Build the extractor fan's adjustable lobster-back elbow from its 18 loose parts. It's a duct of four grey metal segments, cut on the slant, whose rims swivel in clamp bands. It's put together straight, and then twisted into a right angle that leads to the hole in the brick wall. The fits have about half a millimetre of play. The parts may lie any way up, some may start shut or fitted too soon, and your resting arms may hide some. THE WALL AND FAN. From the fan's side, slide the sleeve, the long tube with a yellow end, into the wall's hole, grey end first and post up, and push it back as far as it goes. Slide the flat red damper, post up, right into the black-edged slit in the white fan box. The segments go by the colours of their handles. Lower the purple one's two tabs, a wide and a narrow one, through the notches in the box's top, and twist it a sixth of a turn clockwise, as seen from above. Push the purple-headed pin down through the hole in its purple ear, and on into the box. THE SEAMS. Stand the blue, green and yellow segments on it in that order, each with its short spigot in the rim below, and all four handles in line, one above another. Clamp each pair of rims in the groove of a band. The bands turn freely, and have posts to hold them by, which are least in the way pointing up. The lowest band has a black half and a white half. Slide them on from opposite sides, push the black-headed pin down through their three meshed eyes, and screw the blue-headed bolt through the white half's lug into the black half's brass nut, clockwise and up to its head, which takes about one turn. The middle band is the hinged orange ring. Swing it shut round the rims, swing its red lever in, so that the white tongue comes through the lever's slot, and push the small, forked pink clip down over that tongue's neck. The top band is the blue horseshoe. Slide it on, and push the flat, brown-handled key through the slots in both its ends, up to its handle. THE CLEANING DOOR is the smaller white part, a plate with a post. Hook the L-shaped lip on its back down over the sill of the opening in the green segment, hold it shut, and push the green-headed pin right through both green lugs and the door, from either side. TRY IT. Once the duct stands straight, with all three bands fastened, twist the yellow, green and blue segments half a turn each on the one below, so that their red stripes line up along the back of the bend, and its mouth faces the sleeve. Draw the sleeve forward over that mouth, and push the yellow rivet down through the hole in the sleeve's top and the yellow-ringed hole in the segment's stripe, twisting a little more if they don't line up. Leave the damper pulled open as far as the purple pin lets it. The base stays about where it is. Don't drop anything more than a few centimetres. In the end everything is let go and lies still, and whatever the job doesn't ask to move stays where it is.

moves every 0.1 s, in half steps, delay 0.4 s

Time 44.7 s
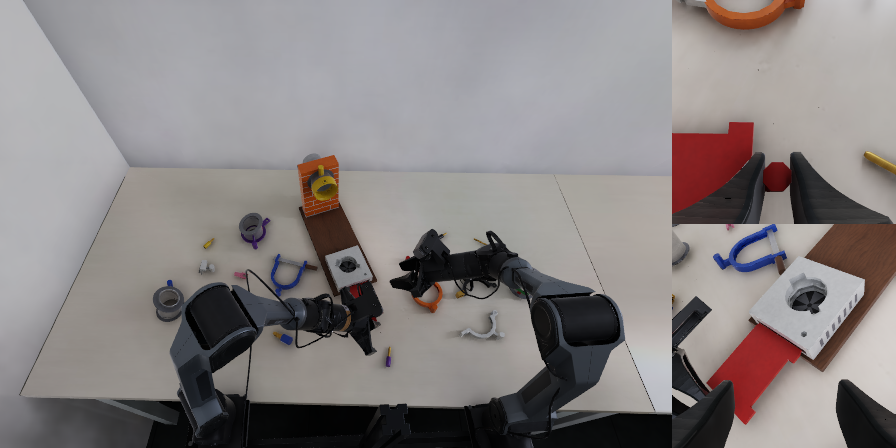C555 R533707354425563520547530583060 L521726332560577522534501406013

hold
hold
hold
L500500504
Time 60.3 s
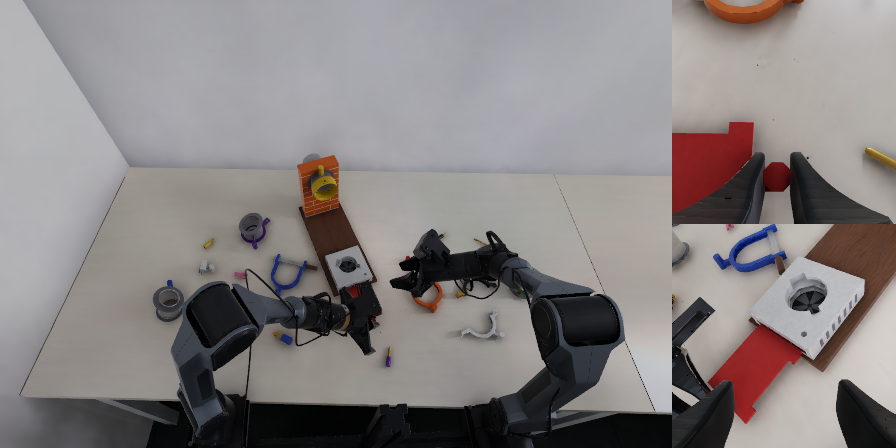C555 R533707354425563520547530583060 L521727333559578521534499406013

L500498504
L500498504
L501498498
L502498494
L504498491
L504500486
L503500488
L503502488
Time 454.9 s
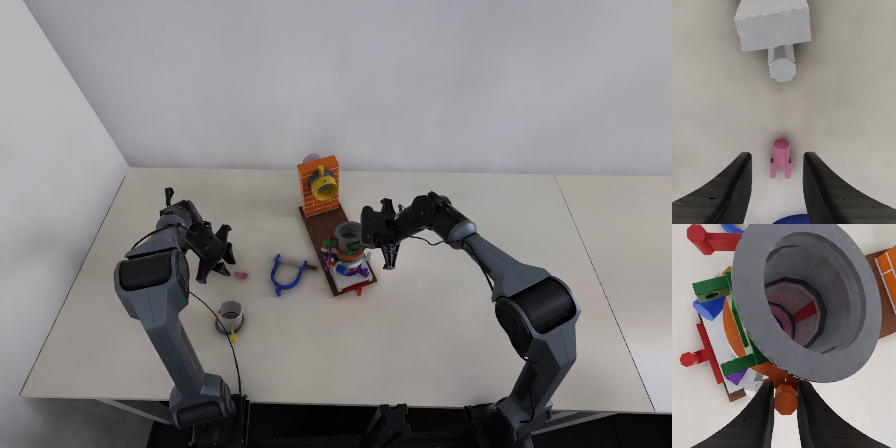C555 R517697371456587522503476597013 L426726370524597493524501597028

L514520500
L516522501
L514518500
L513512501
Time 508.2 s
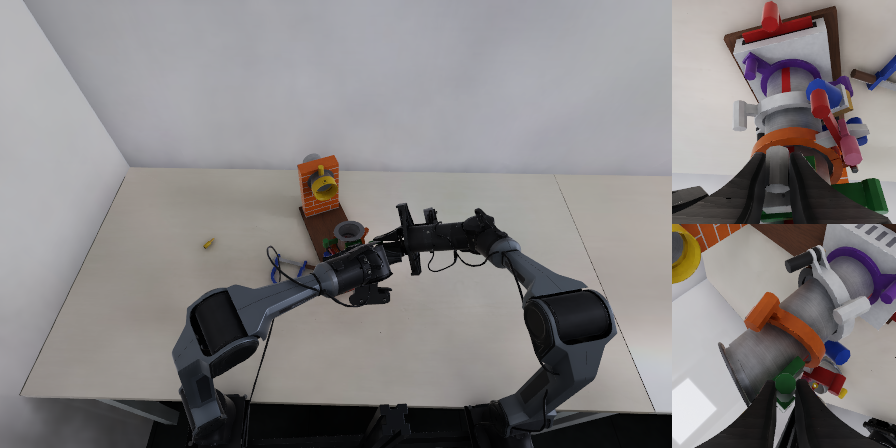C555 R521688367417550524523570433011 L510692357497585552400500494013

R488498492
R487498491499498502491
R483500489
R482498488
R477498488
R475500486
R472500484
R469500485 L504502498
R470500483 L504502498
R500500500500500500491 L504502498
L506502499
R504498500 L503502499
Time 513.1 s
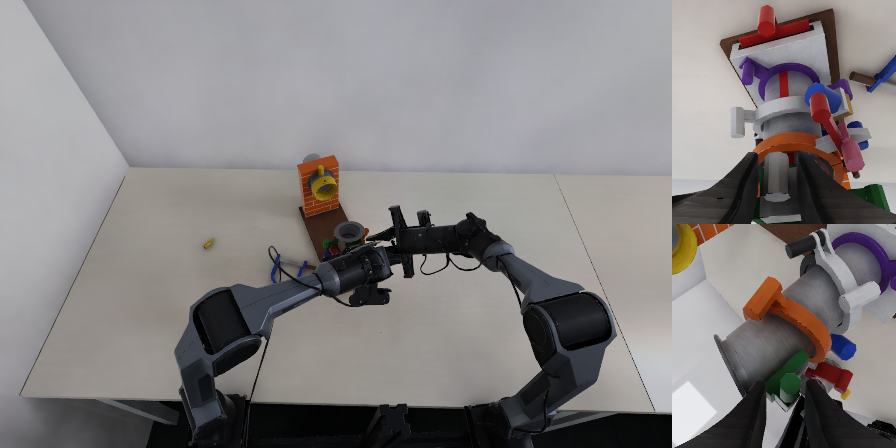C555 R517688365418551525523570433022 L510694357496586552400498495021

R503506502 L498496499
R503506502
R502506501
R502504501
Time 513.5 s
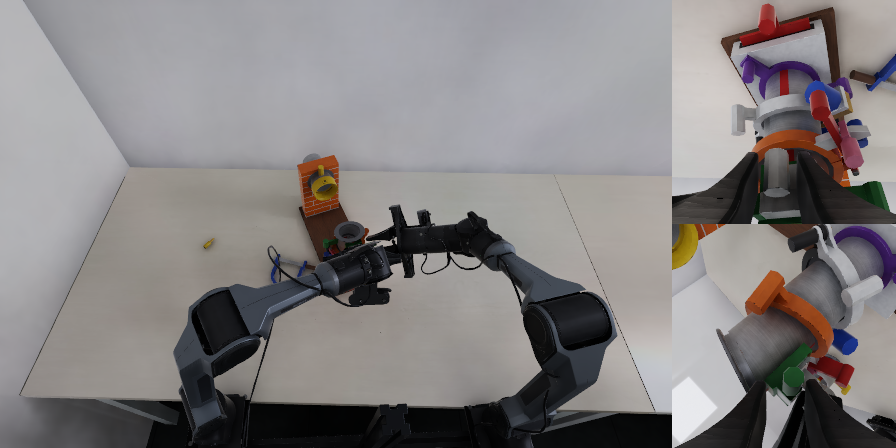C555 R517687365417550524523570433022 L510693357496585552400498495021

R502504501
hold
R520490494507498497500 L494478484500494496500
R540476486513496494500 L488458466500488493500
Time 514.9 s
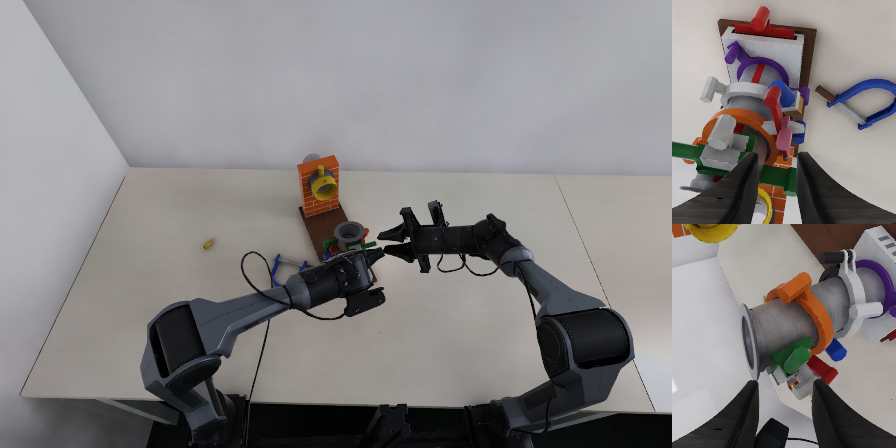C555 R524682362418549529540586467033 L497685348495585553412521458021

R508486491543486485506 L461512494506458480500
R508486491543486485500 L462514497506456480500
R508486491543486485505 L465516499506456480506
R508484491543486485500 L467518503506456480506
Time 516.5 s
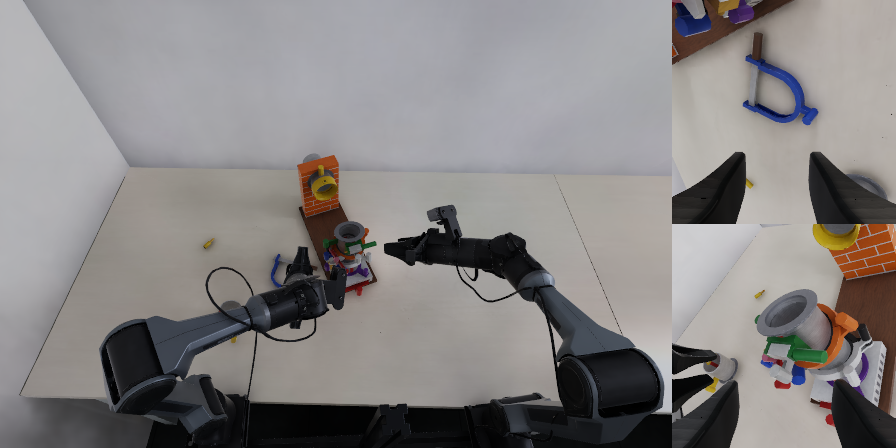C555 R528675356420546540560554558056 L473695344479583552496553415038

R504496498 L471520500513458480506
L471520500513458480506
L469520499513458480505
L471520498513458480500
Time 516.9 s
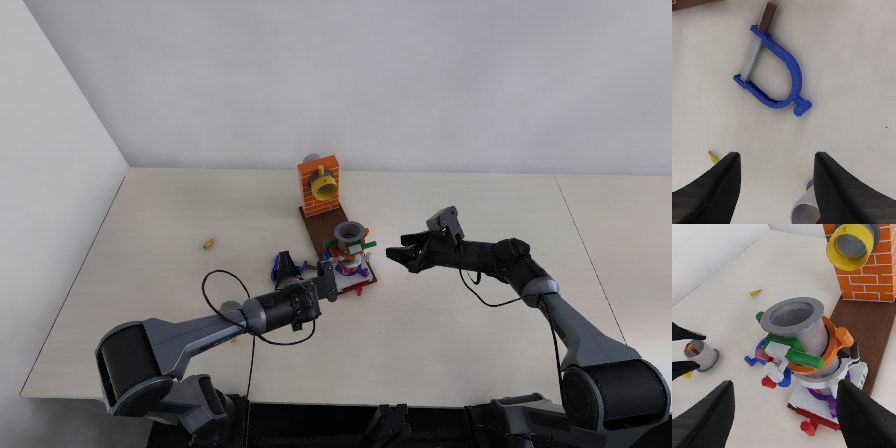C555 R528674355421545542560539570060 L468698343475582551523556421041

L471518498513458480505
L471518498513458480500
L469518497515460481505
L468520494515460481500
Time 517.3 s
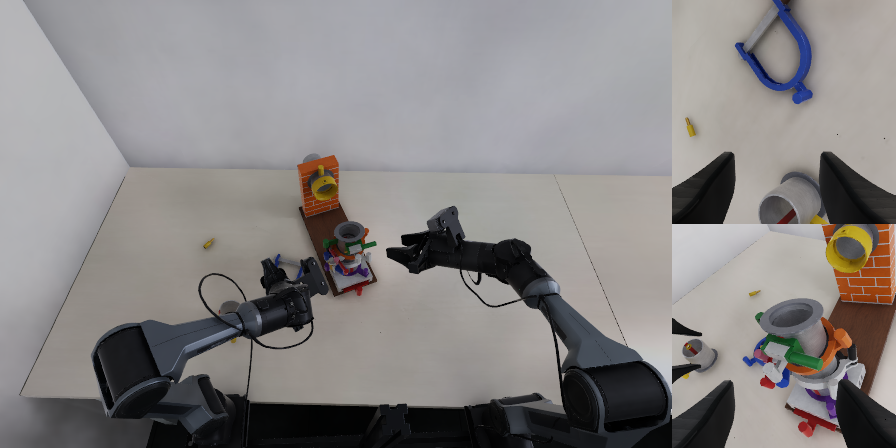C555 R529674355421545543560539570060 L462702342471581550547558434049

L468520494515458481500
L470518495515458481500
L470518495516458482506
L468518494516458482506
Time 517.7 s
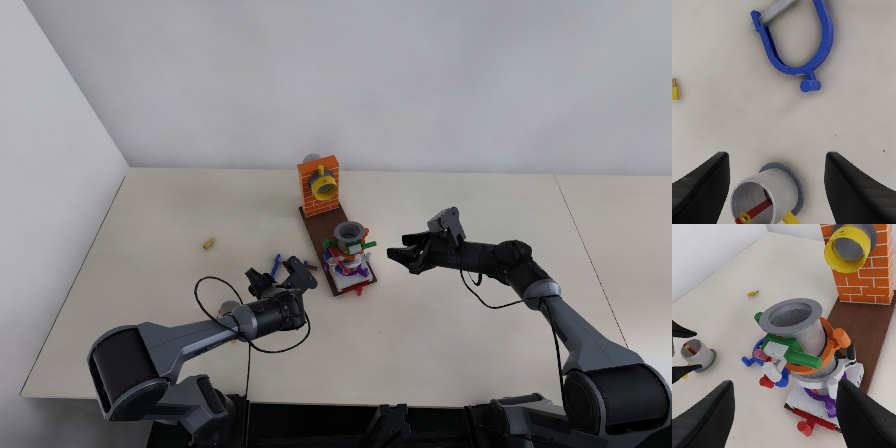C555 R529674355422545543560538570060 L457705341468581549567556452055

L468518491516460482506
L468518491516460482500
L469518489516460482500
L469518489519458481500
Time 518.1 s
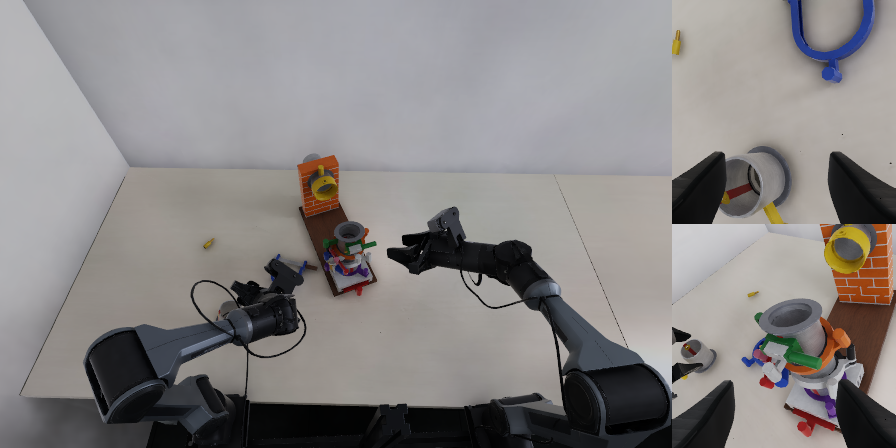C555 R529674355422544543561539570060 L451707340464580547582552475061

L469518489519458481506
L469518489518458483506
L480512494512474489500
L482510495511476490500
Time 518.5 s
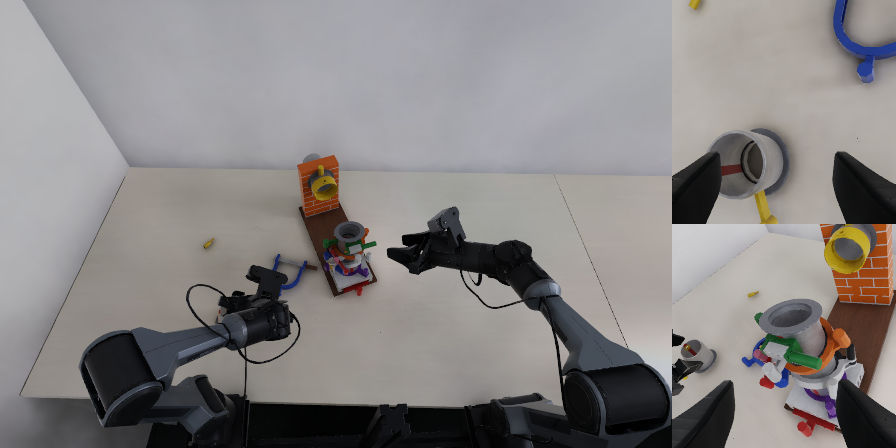C555 R529674355422544543561539570060 L446710337460580546590545500064

L483510494511478490500
L481512492511478490500
L486508496509484494500
L488508497508486495506
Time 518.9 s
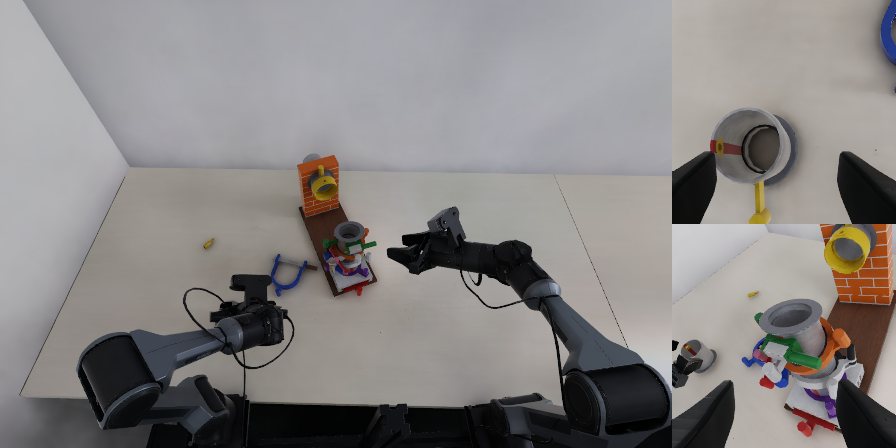C555 R529674355422544543561539570060 L441712335458579544591536523069

L488506497509486494506
L484508495509484494500
L485508493507482493500
L489508495506486494500
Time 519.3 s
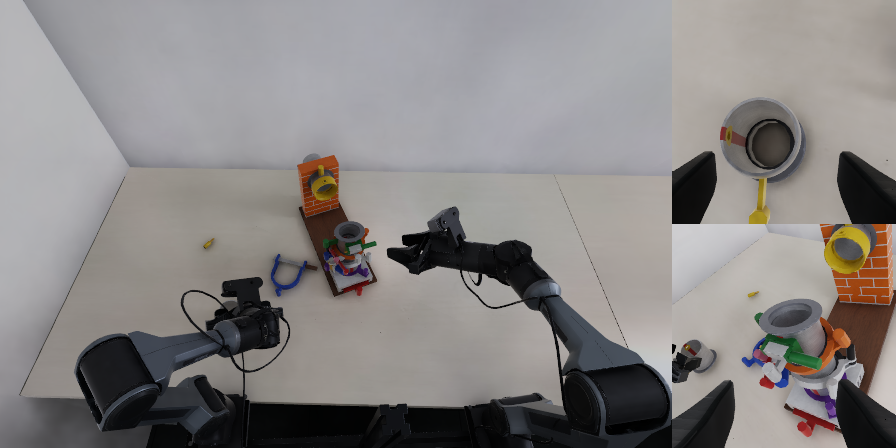C555 R529674355422544543561539570060 L439714334456579543589531534073

L492504497504492498500
L496504500
hold
hold
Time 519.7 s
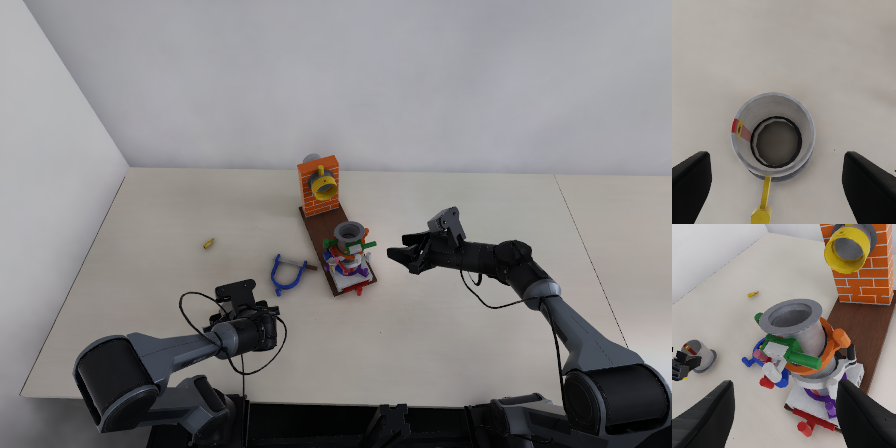C555 R529674355422544543561539570060 L437715333455579543586526543075

L489516510499504502500
L483530515
L483532515
L486530515499504502495
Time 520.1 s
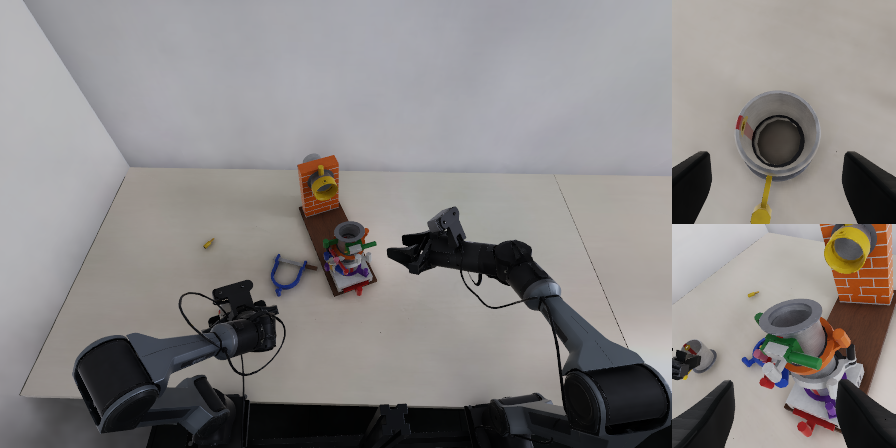C555 R529674355422544543561539570060 L436715333455579543586525544075

L489526514501502503495
L488524511
L492518509
L491518506
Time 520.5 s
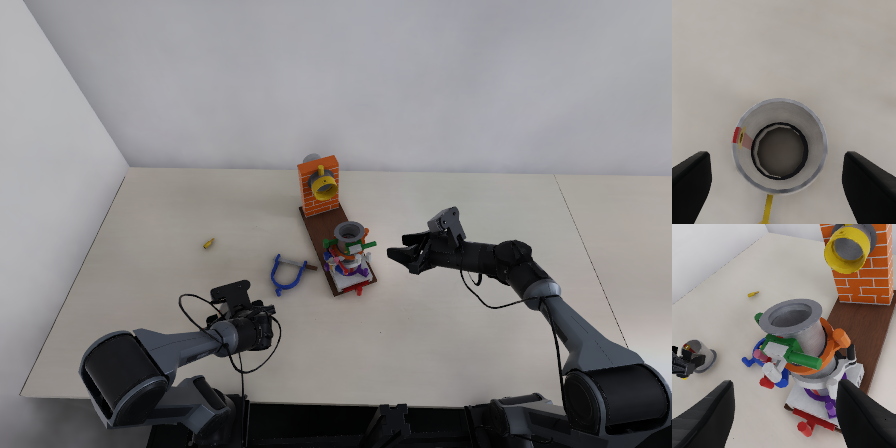C555 R529674355422544543561539570060 L434719335456579543587525543073

L491518506
L490518505
L491518506
L492516505
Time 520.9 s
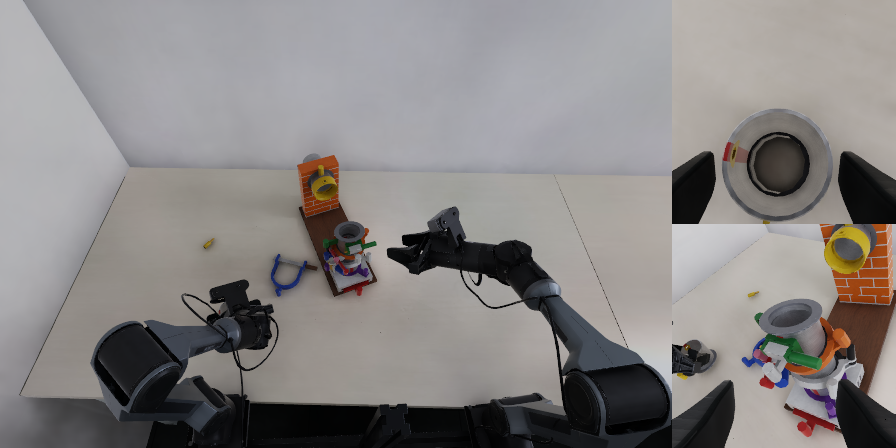C555 R529674355422544543561539570060 L432721337456578544587525543071

L494512501
L497508498
L497506498
L497506498
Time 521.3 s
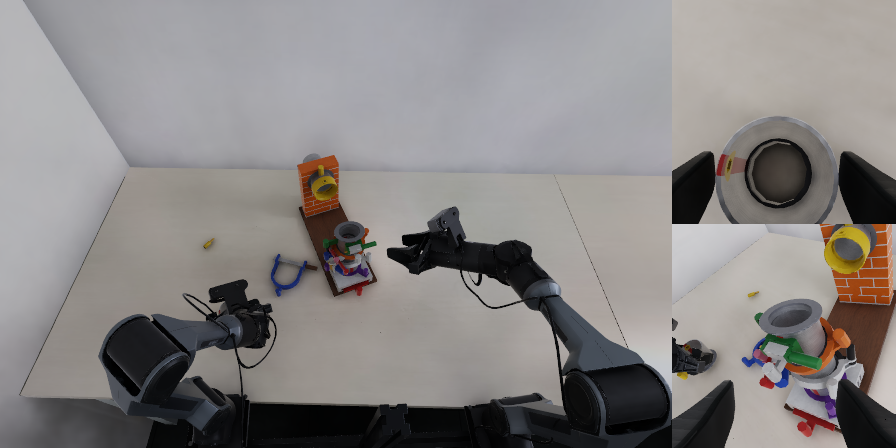C555 R529674355422544543561539570060 L431724338456578544587525543070

L497504498
hold
hold
L500500500499500502474
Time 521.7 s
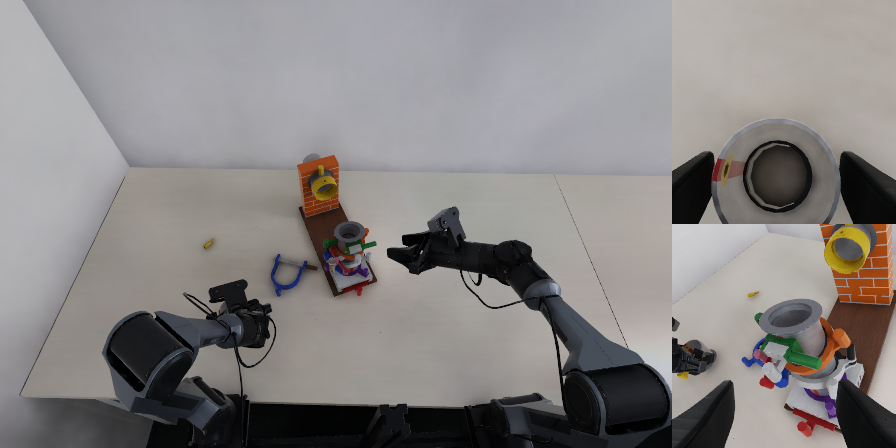C555 R529674355422544543561539570060 L431724338455578544587525543070

L500500500499502502474
L500500500500502500487
L500500500500500500489
L500500500500500500489
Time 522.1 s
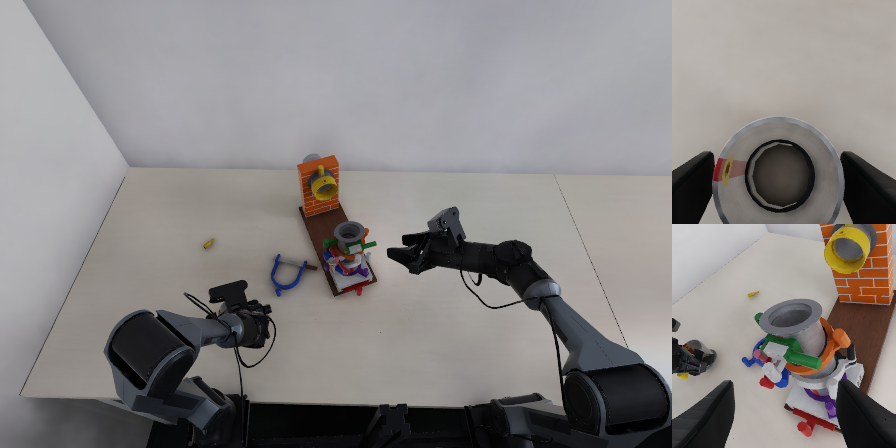C555 R529674355422544543561539570060 L431725338455578543587526543058

L502498501500500500489
L502500501
L500500500
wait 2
L506468506497502501490
L511436512
L537416531489508495490
L557412549481514492490
L576414556477524488490
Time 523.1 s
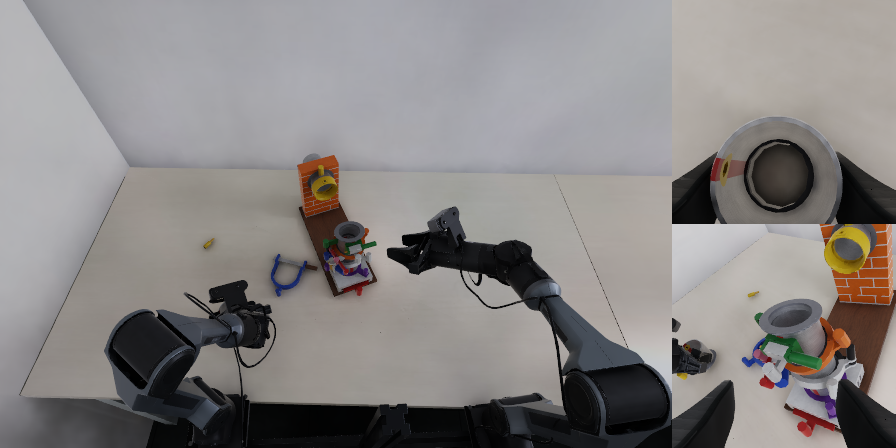C555 R529674355422544543561539570060 L431724338456578543587526542056

L585418557477530485490
L584420550479534481490
L583422544483536479490
L581424541487538480490
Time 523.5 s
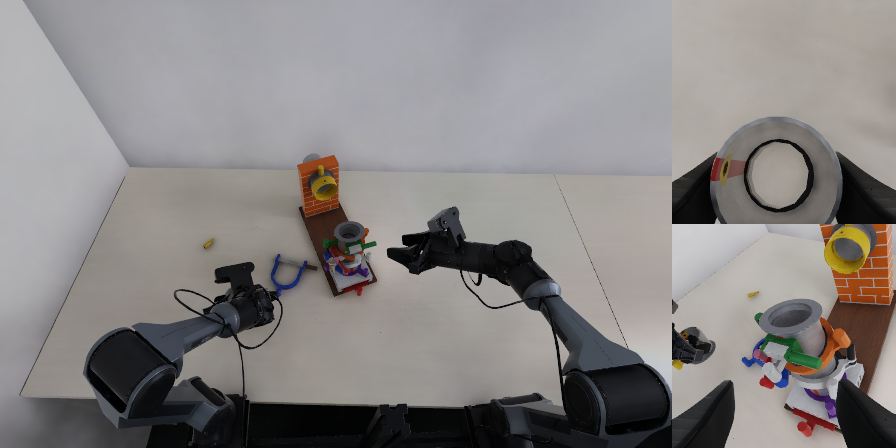C555 R529674355422544543561539570060 L440711345462584539591526533056

L580424538490540479490
L577422536495542478490
L575418532498542477490
L571416530502544478490
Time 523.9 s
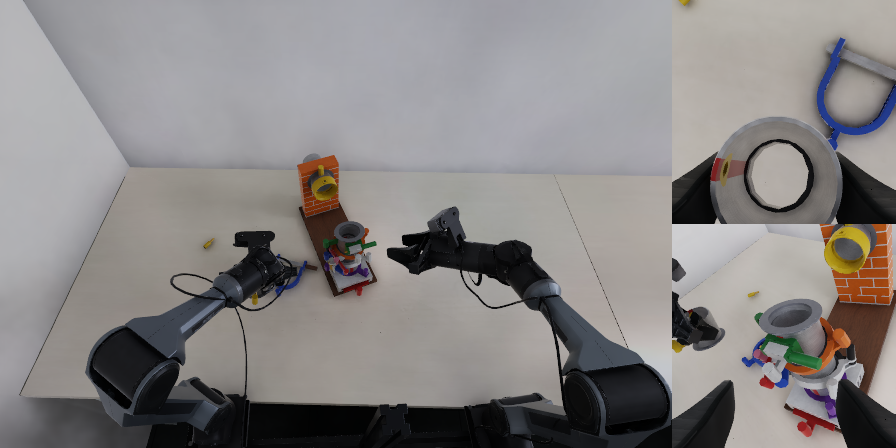C555 R529674355422544543561539570060 L456698355482592536598516509056

L571414527505544477490
L567412525509544479490
L564412522511544479490
L563410520515544481490
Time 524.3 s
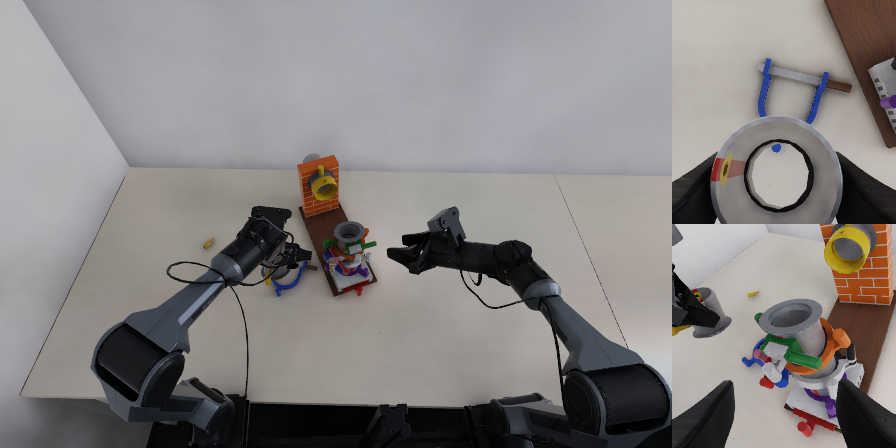C555 R529674355422544543561539570060 L466688359498594535599506489056

L560410518517542480490
L562420519516544482490
L562428519515544484490
L567448522514546485490
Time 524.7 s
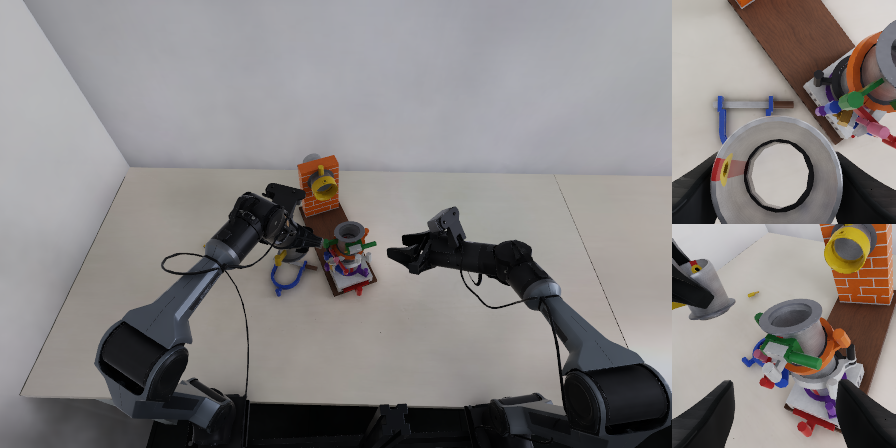C555 R529674355422544543561539570060 L476675363517592536593497465056

L569462523511546486490
L572482528509546487490
L573496531508546488490
L552494522507532490490
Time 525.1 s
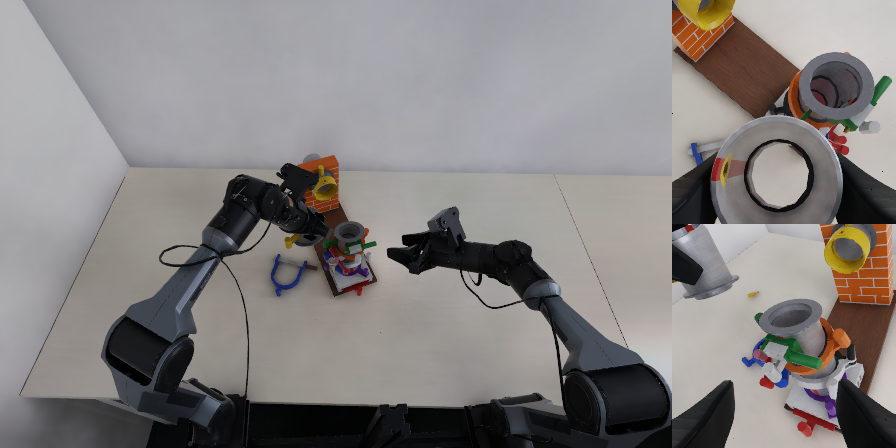C555 R529674355422544543561539570060 L486666366533588535581492443056

L546496520507528490490
L542494520508524488490
L542494520509524489490
L539492518508520488490
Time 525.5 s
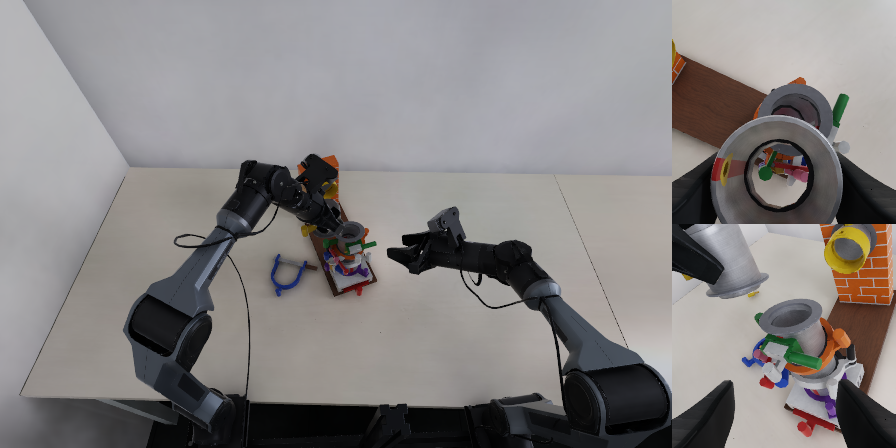C555 R529674355422544543561539570060 L497669370545585526563490423056

L531492515508514491490
L524490511508510491490
L519490508508506491490
L519488508508504491490
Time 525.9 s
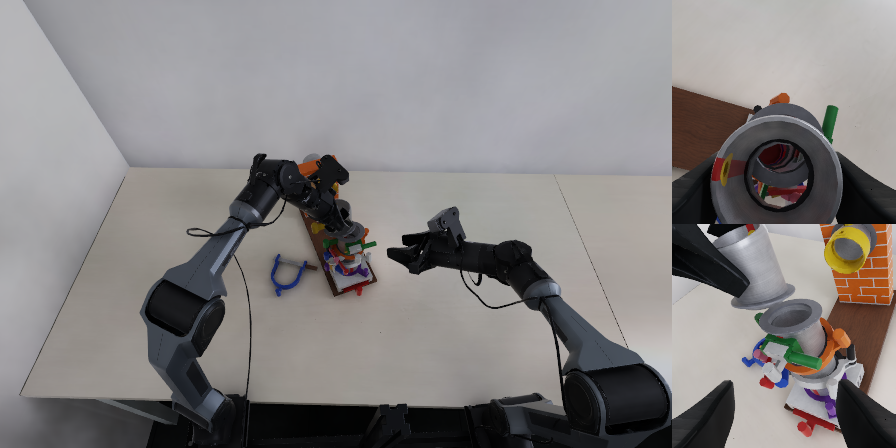C555 R529674355422544543561539570060 L502672372550584520554488416056

L519492508507504490490
L517496506505504492490
L516496505505504492490
L513490506505502492490
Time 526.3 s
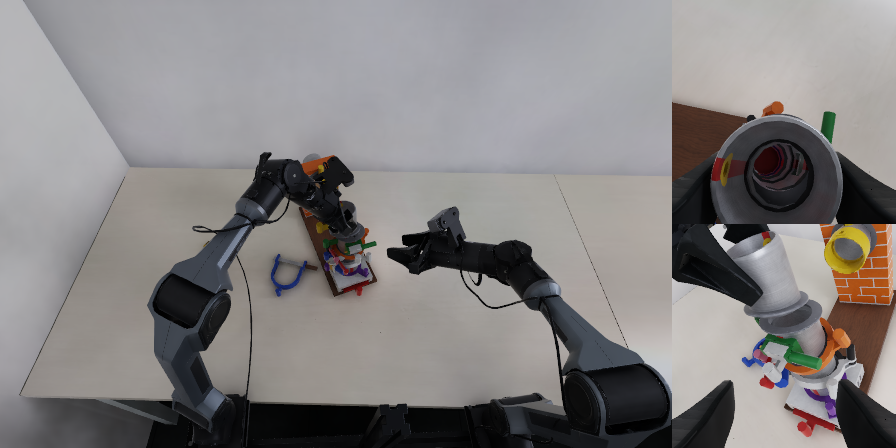C555 R529674355422544543561539570060 L504674373552583518549488414056

L511488505504500493490
L508488505504498493490
L508488505503498495490
L507488504503498495490
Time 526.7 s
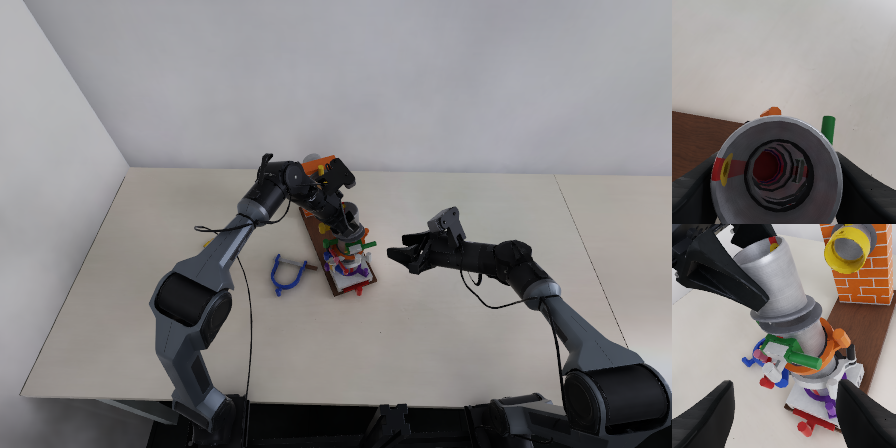C555 R529674355422544543561539570060 L505675373554583517547488412056

L507488504503498495490
L507488504503498495490
L505490503
L504492500
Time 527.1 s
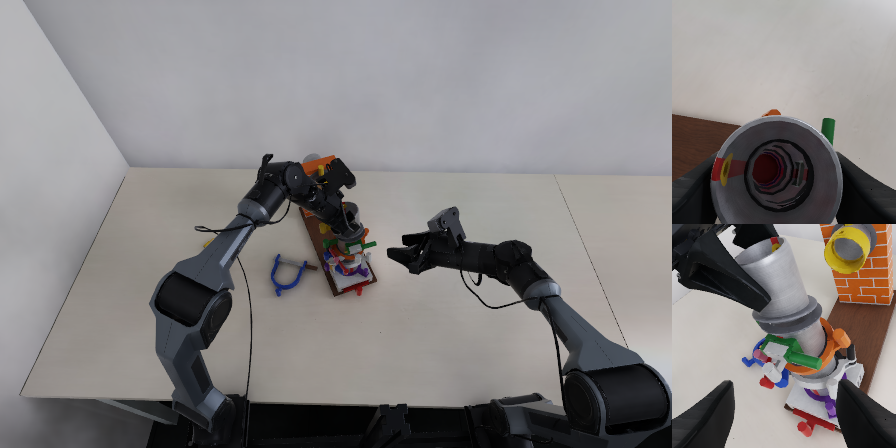C555 R529674355422544543561539570060 L505675373554582518547488412056

L503494499
L501496498
L501496498
L501496498
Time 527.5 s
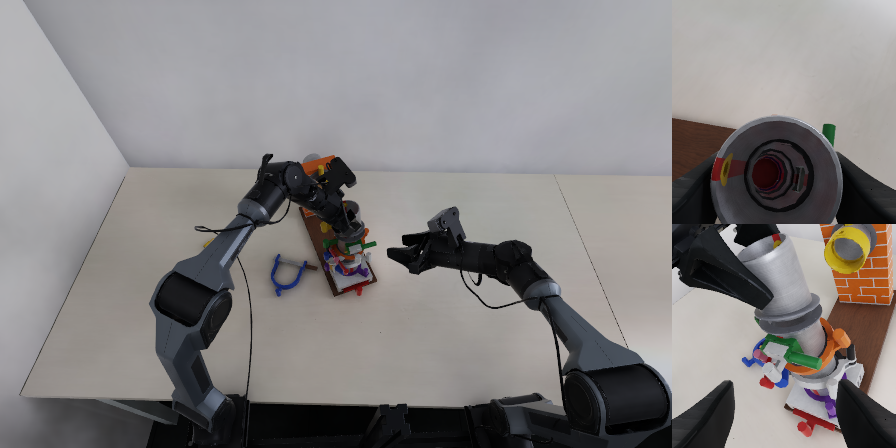C555 R529674355422544543561539570060 L506674374555581519547488413056

L501496498
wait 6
L500502500501498498490
L501506498503496499490
L501508498
L501510498
L497510501
L497510501
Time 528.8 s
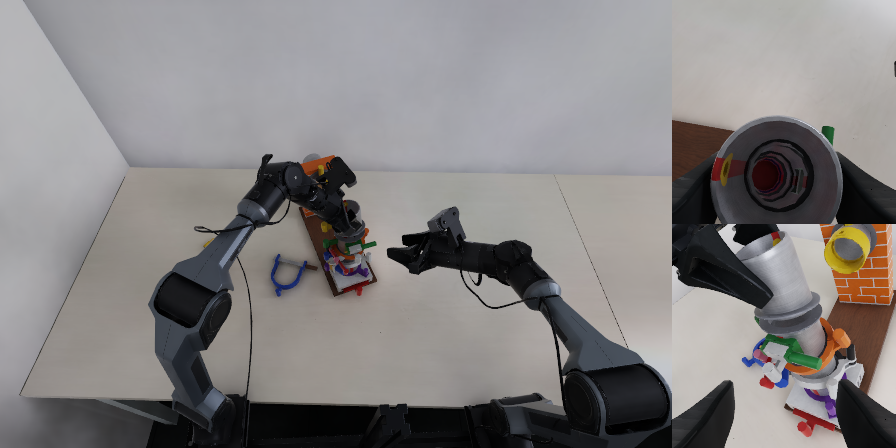C555 R529674355422544543561539570060 L506674374556581520548489413056

L497506501
L497504501
hold
hold
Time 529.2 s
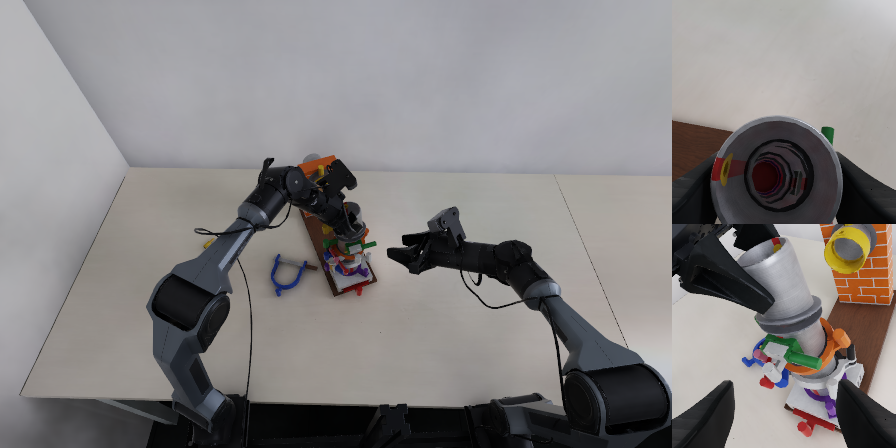C555 R529674355422544543561539570060 L507675373556581521548489413056

L496504502
L496506502
L495506504502500501490
L493506503502500504490
L496506502503500507490
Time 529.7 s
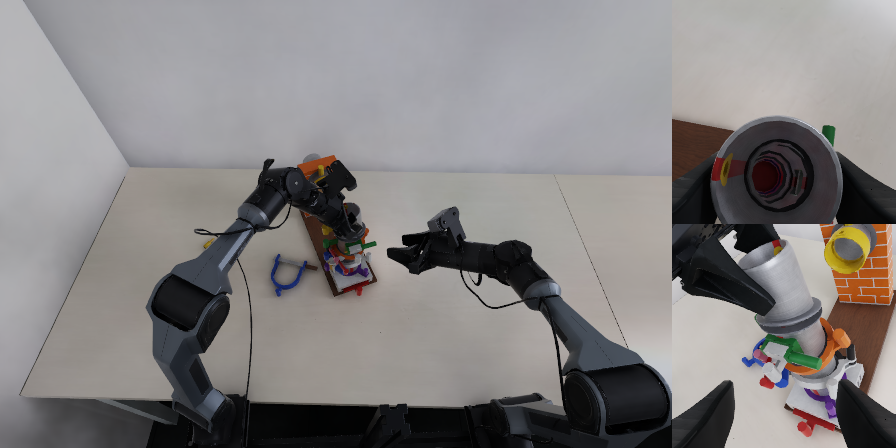C555 R529674355422544543561539570060 L507676373555581521548489413056

L497506501505500508490
L500506500507500512490
L500504500507500512490
L501504498507500512490
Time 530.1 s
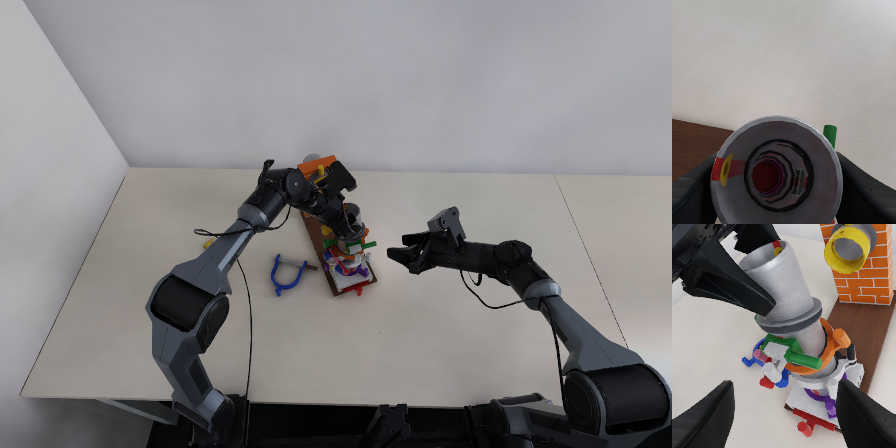C555 R529674355422544543561539570060 L506676373555581522548490413056

L503504499506502509490
L503504499506500509490
L503504499506500509490
L500502500503500507490
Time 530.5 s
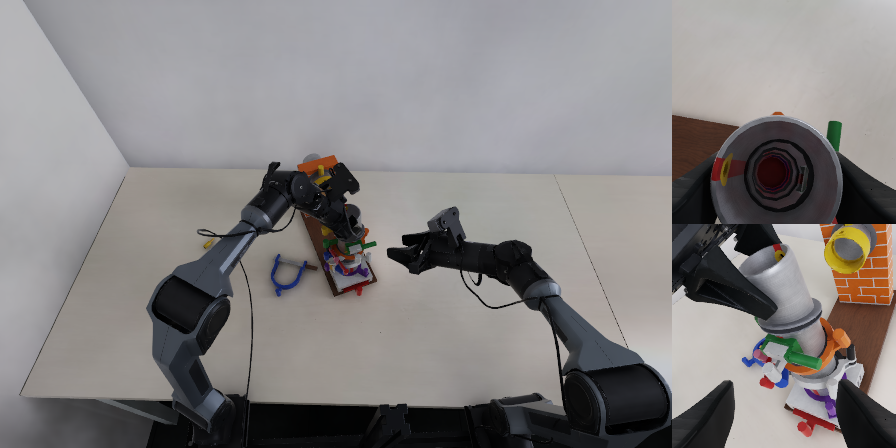C555 R529674355422544543561539570060 L506677373551583524548496412056

L500502500
hold
hold
L500502500501500503516
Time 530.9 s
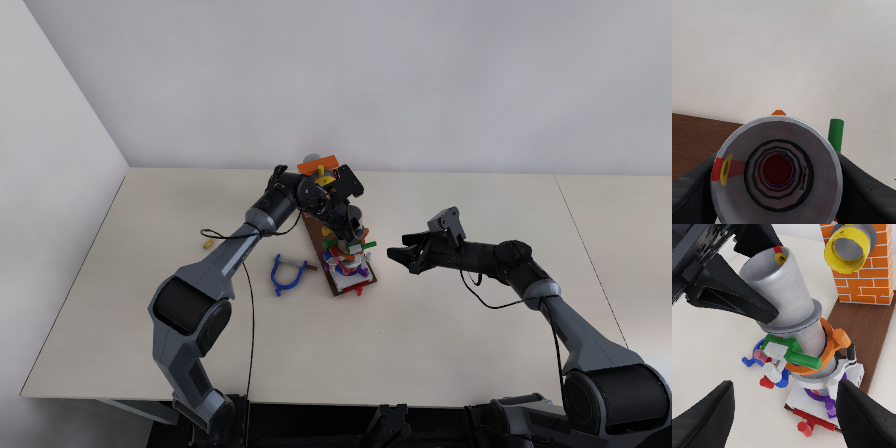C555 R529674355422544543561539570060 L507677373547584526547501412056

L500502500501500503516
L500502500499500502511
hold
hold
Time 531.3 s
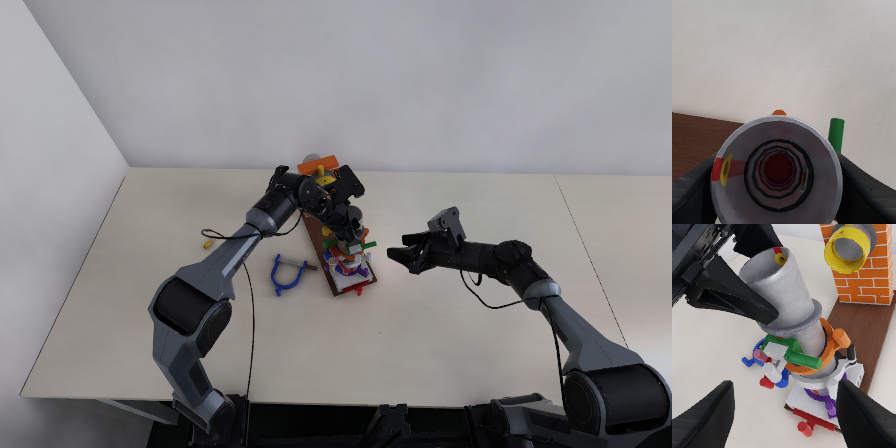C555 R529674355422544543561539570060 L507677373547584527548501412060

L497506501
L497506501
L497504501
L497506501
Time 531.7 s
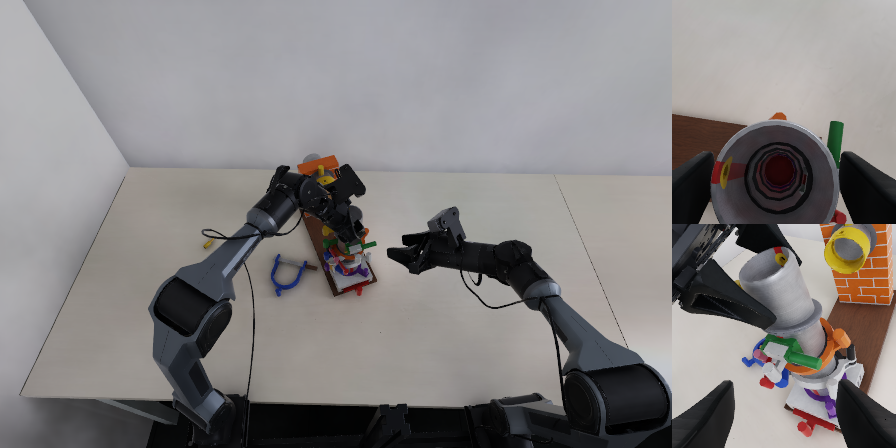C555 R529674355422544543561539570060 L507677373547584527548502412071

L497506501
L497504501
hold
hold
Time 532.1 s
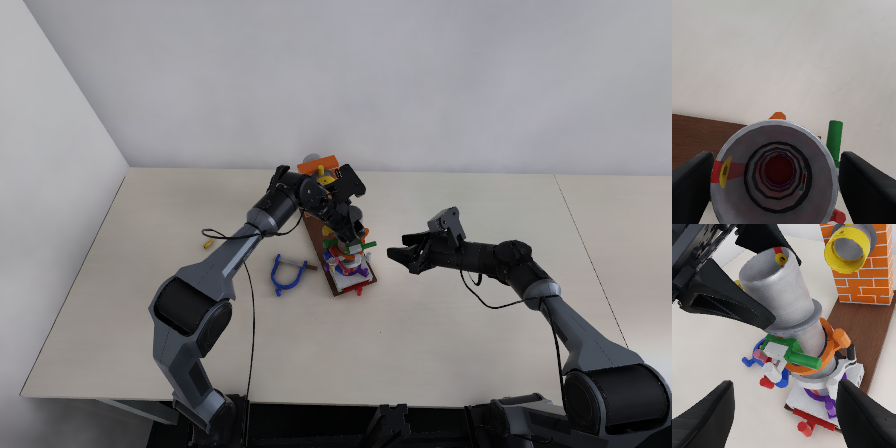C555 R529674355422544543561539570060 L507677372547584527547502412071

R497510491506496487500 L484478492
R493520481511492476500 L467454485
R495520482511494476500 L468454487
R499522483513492473500 L455468478506486494500
R502522482517492470500 L441490469510474492500
R503518488515494474500 L450500475508476491500
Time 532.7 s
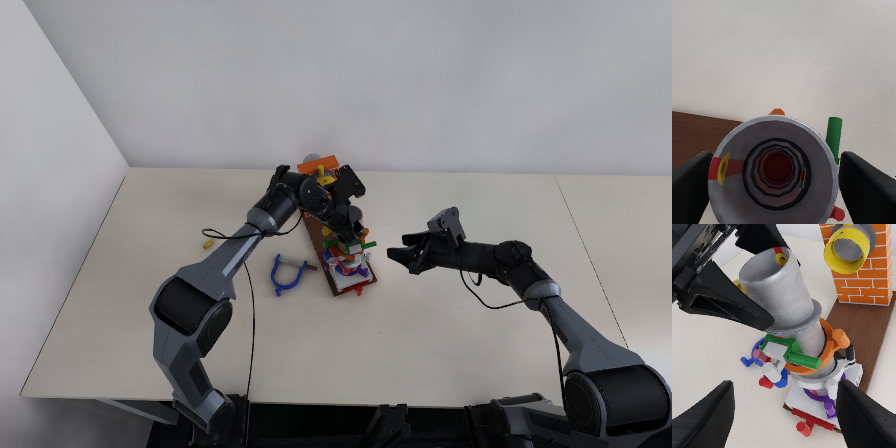C555 R528674354423546544561534571060 L505676372546585525547500412071

R505520489515494474500 L452516478510474492500
R508520491518494471500 L453530477511474490500
R509518494516496475500 L456532479508476491500
R510516495519496474500 L457538482508476491500
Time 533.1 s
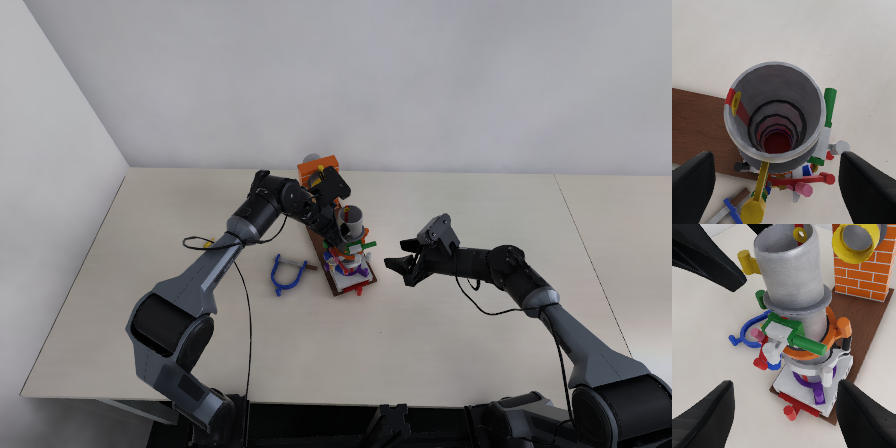C555 R528677350428553544561519577060 L497673366545584531555501417071

R511516498520496473500 L454544482511474490500
R511514498519496474500 L459540486510476492500
R512514500520494473500 L460546488510476492500
R513512501522494474500 L460552491510476492500
